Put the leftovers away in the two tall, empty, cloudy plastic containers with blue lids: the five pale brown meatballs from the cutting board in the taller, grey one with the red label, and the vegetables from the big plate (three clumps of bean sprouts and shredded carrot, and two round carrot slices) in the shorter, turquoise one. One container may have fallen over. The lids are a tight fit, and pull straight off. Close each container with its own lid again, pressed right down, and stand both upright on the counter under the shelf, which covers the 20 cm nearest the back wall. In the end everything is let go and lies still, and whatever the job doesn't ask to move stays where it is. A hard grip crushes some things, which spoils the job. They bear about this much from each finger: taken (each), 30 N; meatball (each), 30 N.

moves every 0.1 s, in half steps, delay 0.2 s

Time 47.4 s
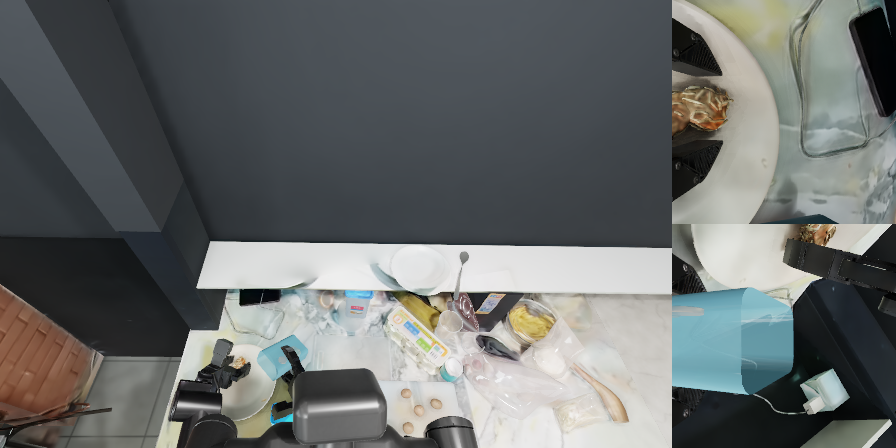C550 R460810362446512583535413535059e561762269 L423825357519581555594501466055e421754242

L500500500500500500468
L502502500500500498475
L502502498500500498475
L502502498500500500475
hold
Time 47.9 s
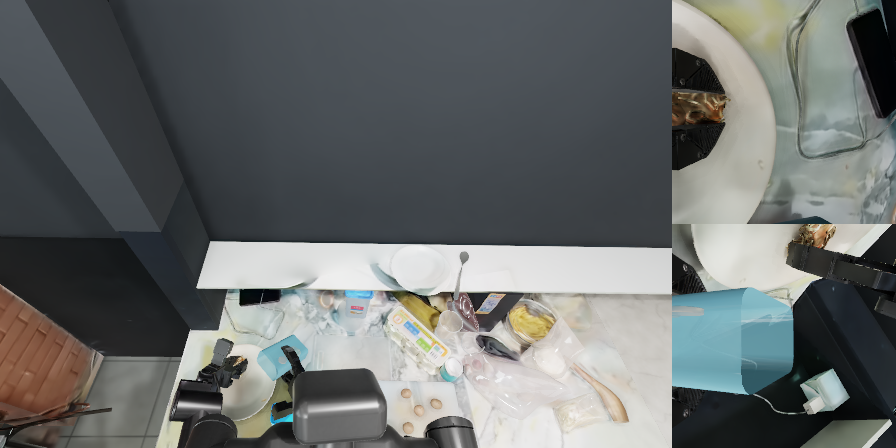C550 R460810362446512583535413535059e561762269 L423825358519580556594501466026e421754242

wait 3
L503468492500502498490
L507434485500504498490
L530408475510520497490
L560402462517536492490
L570410442517540492490
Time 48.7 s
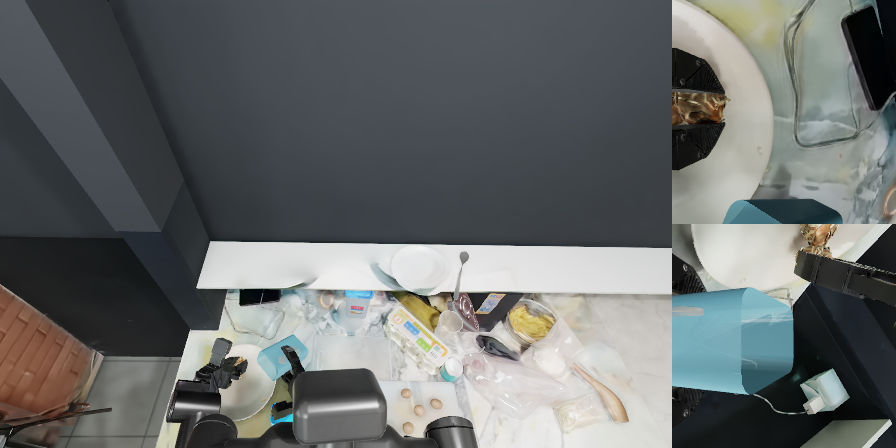C550 R460810362446512583535413535059e561762269 L426817355524580556593499463026e420752239

L570412440517540492490
L572434456513536493490
L568456473512530495490
L557496506508518497490
L543534530
